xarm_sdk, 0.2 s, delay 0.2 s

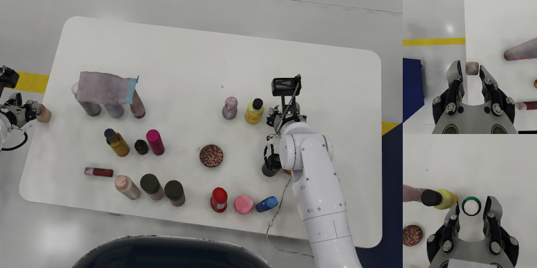R 598 -209 76, 66 7 -74, 10 -100 0, 53. L 566 471 104, 67 -6 -74, -10 -99 -1, 35. Camera 207 -14 1067, 30 2 -95, 6 -100 0
right.set_servo_cartesian([597.8, -208.6, 76.3, -179.8, -41.9, 5.6])
right.set_gripper_position(389)
left.set_servo_cartesian([565.9, 471.1, 103.9, -179.6, -41.9, -6.1])
left.set_gripper_position(258)

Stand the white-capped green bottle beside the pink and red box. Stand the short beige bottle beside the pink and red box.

right.set_servo_cartesian([609.0, -207.4, 65.3, -179.8, -41.7, 5.6])
right.set_gripper_position(94)
left.set_servo_cartesian([577.3, 470.4, 92.4, -180.3, -41.8, -5.9])
left.set_gripper_position(0)
